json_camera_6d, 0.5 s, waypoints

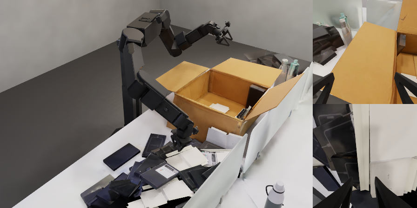R 110 227 1627, -20 79 59, 53 59 -61, 37. L 503 -430 2158, 78 62 4, -39 53 -75, 99. Base. Camera 1249, 0 -83 -56
{"right": {"position": [0.110, 0.227, 1.627], "rotation": [0.823, -0.194, 0.534, 0.534, 0.587, -0.609], "gripper": 0.037}, "left": {"position": [0.503, -0.430, 2.158], "rotation": [0.488, -0.576, -0.655, -0.385, 0.532, -0.754], "gripper": 0.099}, "base": [0.000, 0.000, 0.000]}

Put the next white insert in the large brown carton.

{"right": {"position": [0.098, 0.250, 1.647], "rotation": [0.797, -0.199, 0.571, 0.562, 0.591, -0.579], "gripper": 0.038}, "left": {"position": [0.503, -0.430, 2.158], "rotation": [0.487, -0.577, -0.656, -0.386, 0.532, -0.754], "gripper": 0.099}, "base": [0.000, 0.000, 0.000]}
